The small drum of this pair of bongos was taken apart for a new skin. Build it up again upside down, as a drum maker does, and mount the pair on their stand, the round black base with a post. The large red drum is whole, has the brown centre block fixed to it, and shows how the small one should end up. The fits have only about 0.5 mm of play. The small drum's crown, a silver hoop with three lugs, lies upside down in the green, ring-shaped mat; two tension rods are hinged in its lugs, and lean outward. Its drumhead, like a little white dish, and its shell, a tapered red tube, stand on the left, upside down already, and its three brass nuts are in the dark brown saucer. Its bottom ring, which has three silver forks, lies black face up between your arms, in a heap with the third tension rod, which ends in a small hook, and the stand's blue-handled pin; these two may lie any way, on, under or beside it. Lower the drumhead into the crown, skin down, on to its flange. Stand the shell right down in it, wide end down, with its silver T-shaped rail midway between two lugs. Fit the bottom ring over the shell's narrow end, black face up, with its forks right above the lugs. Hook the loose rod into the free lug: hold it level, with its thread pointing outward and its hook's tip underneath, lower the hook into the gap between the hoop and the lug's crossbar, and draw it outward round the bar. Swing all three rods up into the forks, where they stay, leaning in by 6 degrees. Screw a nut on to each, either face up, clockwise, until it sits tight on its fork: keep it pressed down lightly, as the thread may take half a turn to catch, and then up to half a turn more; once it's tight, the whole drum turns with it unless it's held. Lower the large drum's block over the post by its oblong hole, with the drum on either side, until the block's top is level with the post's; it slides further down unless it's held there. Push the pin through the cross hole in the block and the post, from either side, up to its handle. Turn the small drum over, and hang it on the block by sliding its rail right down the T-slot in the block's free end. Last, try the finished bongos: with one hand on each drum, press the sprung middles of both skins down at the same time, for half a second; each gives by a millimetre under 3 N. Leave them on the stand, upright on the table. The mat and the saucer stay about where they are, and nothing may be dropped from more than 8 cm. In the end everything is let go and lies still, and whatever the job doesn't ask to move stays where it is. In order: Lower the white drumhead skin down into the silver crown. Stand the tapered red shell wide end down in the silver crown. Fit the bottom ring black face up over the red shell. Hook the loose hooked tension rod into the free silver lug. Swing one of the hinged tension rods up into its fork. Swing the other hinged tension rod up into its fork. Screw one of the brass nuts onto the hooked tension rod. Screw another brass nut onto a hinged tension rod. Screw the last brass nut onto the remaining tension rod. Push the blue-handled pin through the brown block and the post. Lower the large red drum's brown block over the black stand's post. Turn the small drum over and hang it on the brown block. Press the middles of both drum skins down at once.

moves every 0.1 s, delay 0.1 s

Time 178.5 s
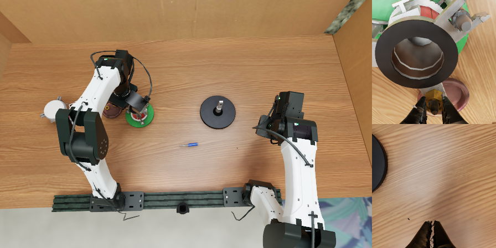C571 R571684308509594531595501469000 L438703338487599496452490413016

L502501493497506498490
L502501493497504498490
L502501493497502498490
L501501493497500498490
